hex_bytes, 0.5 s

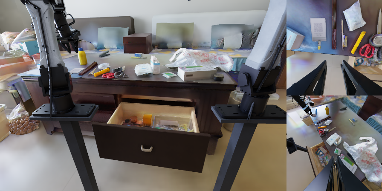R 198 -89 712, -57 67 48, 64 -1 77, 9. L -402 131 840, 3 96 29, 100 -1 -7, 39. Camera 801, -1 45 89, 100 3 0

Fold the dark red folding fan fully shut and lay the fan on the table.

done
